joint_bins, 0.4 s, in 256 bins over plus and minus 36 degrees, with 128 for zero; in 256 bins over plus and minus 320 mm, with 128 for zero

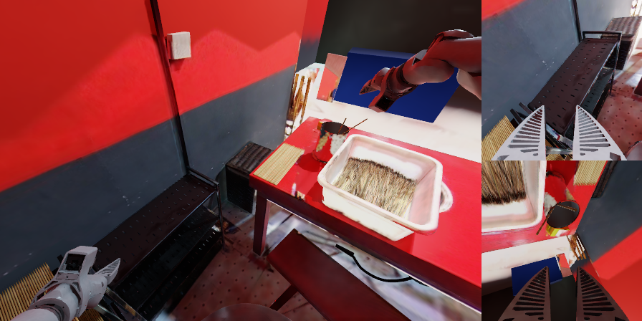R joints 2 -55 -24 -82 -73 40 54, 794 -470 369, 82 -19 -54, 42 84 34, 49. L joints 115 16 -25 -155 -18 50 10, 306 417 62, 69 25 -68, 4 -95 -31, 54. Base. Camera 55 26 642, 78 0 -63, 0 -100 0

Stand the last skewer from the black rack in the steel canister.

133 127 129 127 130 132 131 107 128 128 128 128 128 128 128 118 128 128 128
